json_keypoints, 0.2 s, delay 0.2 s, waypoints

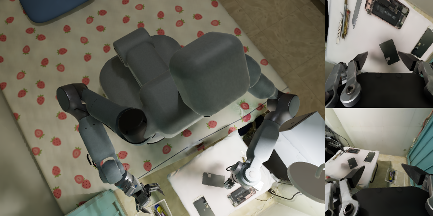R 305 -326 470, 80 23 -56, 28 -96 -1, 101. L 420 54 341, 13 -5 -99, 40 -91 10, 85. Camera 124 -184 1516, -19 12 -98, 54 84 0
{"right": {"points": [209.2, -353.6, 536.5, 288.2, -267.4, 470.0, 321.6, -384.1, 469.2]}, "left": {"points": [403.7, 59.9, 459.4, 440.6, 6.0, 345.8, 398.4, 101.8, 335.4]}}

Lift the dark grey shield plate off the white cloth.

{"left": {"points": [419.6, 12.6, 427.4, 457.9, -27.2, 308.7, 388.3, 50.8, 306.1]}}
